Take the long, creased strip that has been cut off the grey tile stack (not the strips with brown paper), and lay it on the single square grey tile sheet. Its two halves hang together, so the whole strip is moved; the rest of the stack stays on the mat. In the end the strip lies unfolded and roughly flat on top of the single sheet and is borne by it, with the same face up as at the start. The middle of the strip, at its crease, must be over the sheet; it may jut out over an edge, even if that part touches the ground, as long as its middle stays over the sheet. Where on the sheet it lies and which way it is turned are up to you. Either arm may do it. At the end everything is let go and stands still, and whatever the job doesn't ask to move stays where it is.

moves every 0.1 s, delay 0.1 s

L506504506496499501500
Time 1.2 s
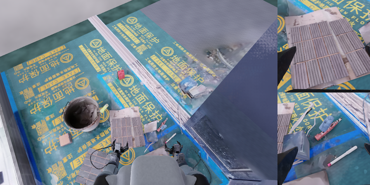C561 R554828310486560578599502517102e583747170 L452825313514559580599498485101e425749170

L512508512492497501500
L525509525488495501500
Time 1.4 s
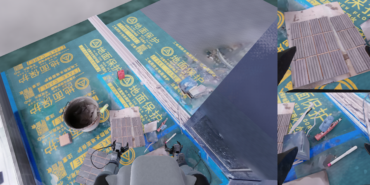C561 R554828310486560578599502517102e583747170 L452827313512564576599498486101e426752172

L532514532484494502500e521556553
L537514539483493501500e444551605
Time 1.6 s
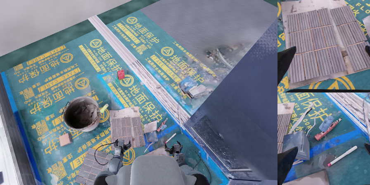C561 R554828310486560578599502517102e583747170 L457831317507573568600499491101e429760179

L536519537482494502500
L533533531476495506500e435529655
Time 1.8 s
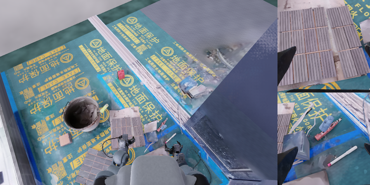C561 R554828310486560578599502517102e583747170 L464832325506578563600495498101e424769194

L533541531472495508500e477526653
L528545533470494510500e509520642
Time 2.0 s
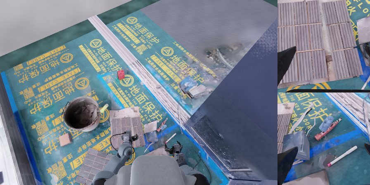C561 R554828310486560578599502517102e583747170 L471837329504585553600494502101e415775215

L525544536472494510500e532513626
L524542537475494508500e545504603
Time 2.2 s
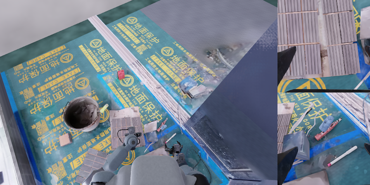C561 R554828310486560578599502517102e583747170 L476847333499594534600499507101e417779238

L519539533480493506500
L510536520483494505500
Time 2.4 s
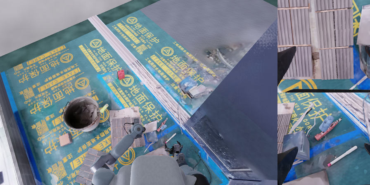C561 R554828310486560578599502517102e583747170 L482854340494598518599504511101e427779258

L508531513486495503500e527487548
L501522510491496503500e514486537
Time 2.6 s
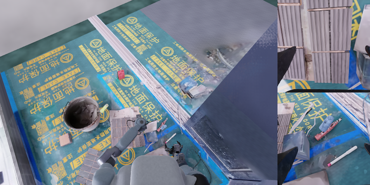C561 R554828310486560578599502517102e583747170 L486861343492600506599507514101e434778269

L499515507494497503500
L500507503497499501500
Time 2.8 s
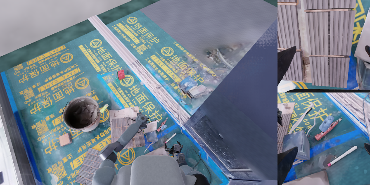C561 R554828310486560578599502517102e583747170 L486865345490599500598510516101e437775275

L501502501
hold
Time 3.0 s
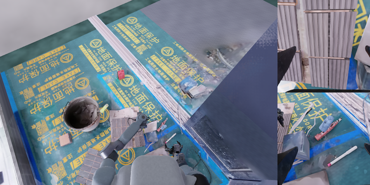C561 R554828310486560578599502517102e583747170 L486867345489599498598511517101e438775277

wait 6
L499514500
L498524500
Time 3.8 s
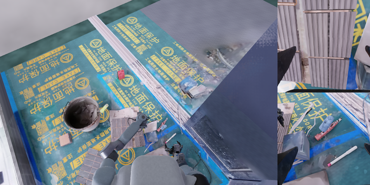C561 R554828310486560578599502517102e583747170 L486867346490599498598510517101e439775277

L496526498
L498519499e497491515
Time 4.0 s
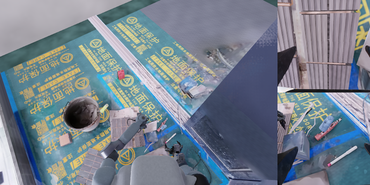C561 R554828310486560578599502517102e583747170 L485873346490599498598510516101e439774278

L499514500e495489517
L494512503
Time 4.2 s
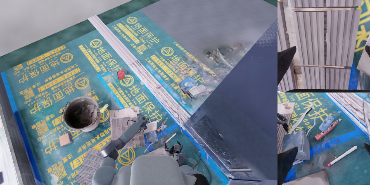C561 R554828310486560578599502517102e583747170 L486876345491600497598509517101e439773280

L496510500
L496506499
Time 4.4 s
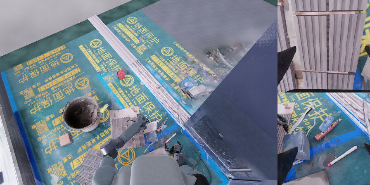C561 R554828310486560578599502517102e583747170 L485879346490599498598510516101e438772282

L496503500e492491512
L495503499e489488515
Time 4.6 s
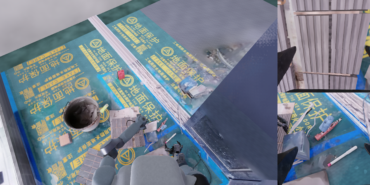C561 R554828310486560578599502517102e583747170 L485880345490599497598510517101e437771283

L493503502501500500500
L497504501501500498500
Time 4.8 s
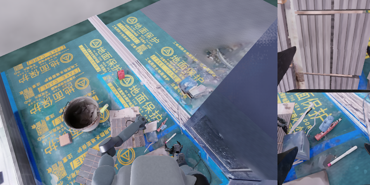C561 R554828310486560578599502517102e583747170 L484880345491600497598510517101e435769285

L498503500501500497500
L498503499500500497500e486491508
